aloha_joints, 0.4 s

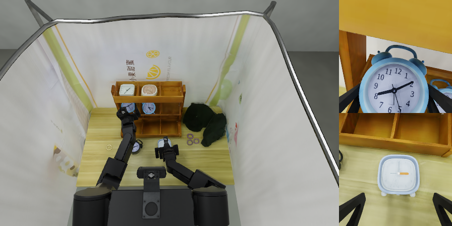R joints -18 15 60 -87 -30 -46 41, 413 -55 87, 62 11 -78, 16 -99 -1, 99. L joints 24 -5 -21 76 21 27 -6, 616 176 280, 99 12 -7, 13 -98 17, 86. Camera -85 -39 1355, 52 -3 -85, -2 -100 3
[0.414, -0.091, -0.366, 1.319, 0.360, 0.465, -0.105, 0.86, -0.305, 0.269, 1.043, -1.519, -0.530, -0.795, 0.718, 0.99]

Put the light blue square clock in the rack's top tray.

[0.414, -0.091, -0.366, 1.319, 0.361, 0.465, -0.104, 0.45, -0.304, 0.273, 1.037, -1.514, -0.534, -0.795, 0.724, 1.00]
